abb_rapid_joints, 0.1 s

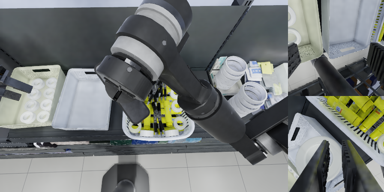R joints -48 80 45 -117 28 114 113, 447 -121 183, 40 15 -90, -72 -56 -41, 13. L joints -113 -108 104 -117 -28 130 -41, 460 188 184, -2 -55 -83, 4 -83 55, 72. Camera 256 -177 554, 45 -3 -89, -3 -100 2
T_ROB_R: MoveAbsJ [-47.7,80.3,44.5,-116.6,28.1,114.1,112.9], vmax, fine, tool0;
T_ROB_R: g_MoveTo 13.0;
T_ROB_L: MoveAbsJ [-112.9,-108.5,103.6,-116.8,-27.6,129.8,-41.1], vmax, fine, tool0;
T_ROB_L: g_MoveTo 72.4;

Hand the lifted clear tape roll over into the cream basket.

T_ROB_R: MoveAbsJ [-48.0,73.8,46.3,-117.0,39.1,100.1,120.5], vmax, fine, tool0;
T_ROB_R: g_MoveTo 0.0;
T_ROB_L: MoveAbsJ [-111.5,-114.6,92.0,-114.7,-35.0,124.4,-35.6], vmax, fine, tool0;
T_ROB_L: g_MoveTo 71.4;
